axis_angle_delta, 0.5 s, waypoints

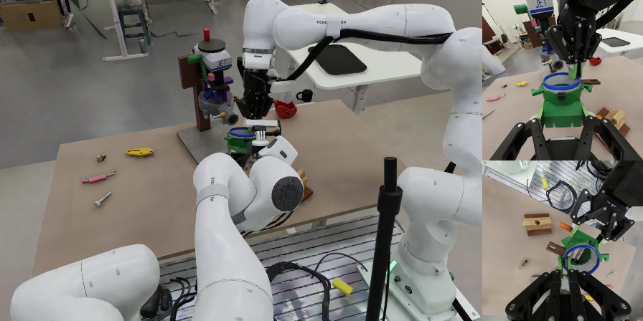R 384 -35 233, -34 15 -93, -37 89 28, 12. L 318 10 200, 89 -4 -45, -9 -99 -10, 73. Camera -397 231 834, 72 -21 -66, -28 -96 0

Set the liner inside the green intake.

right position: 0.6 -0.4 1.4; rotation: -0.01 0.30 -0.95 0.3; gripper: 1.3
left position: 0.0 0.0 0.0; rotation: -0.77 -0.26 -0.59 0.1; gripper: 3.3
